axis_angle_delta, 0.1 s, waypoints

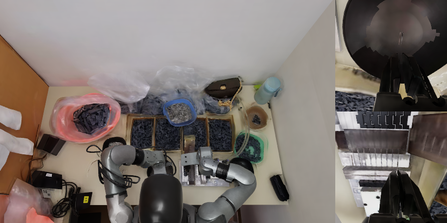R 228 -148 42, -2 -1 -100, 100 3 -2, 1. L 212 40 33, -2 1 -100, -28 96 1, 6. Camera 26 -4 1120, 39 1 -92, 3 -100 0

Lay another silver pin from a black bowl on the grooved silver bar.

right position: 0.2 0.3 -0.2; rotation: 0.15 -0.48 -0.86 1.0; gripper: 0.0
left position: 0.0 -0.1 -0.5; rotation: -0.12 -0.08 -0.99 1.4; gripper: 0.5
